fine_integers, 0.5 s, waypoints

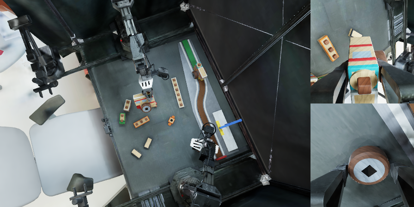R 144 -292 23, -1 -2 -100, 79 -62 0, 51. L -38 42 259, -2 -68 -73, -16 -72 68, 31. Camera -107 -197 1349, 8 18 -98, 93 -37 1
14356,-29183,2326,28170,13722,-293,5119,-3795,4200,25905,23815,-2051,567,3117

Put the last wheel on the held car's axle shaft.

10733,-29653,7837,22285,19972,515,1040,-2814,3538,24827,20419,-13179,4474,0
